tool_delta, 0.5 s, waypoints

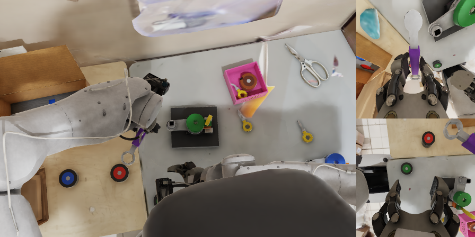R -8 961 44, -60 80 -2, -11 -6 99, 79. L -93 956 207, -1 100 1, 88 1 -47, 22. Camera 1088, 0 97 23, 100 0 0

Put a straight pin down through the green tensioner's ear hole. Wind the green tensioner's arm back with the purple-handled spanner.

R498483535508495491501 L491516535498501447478
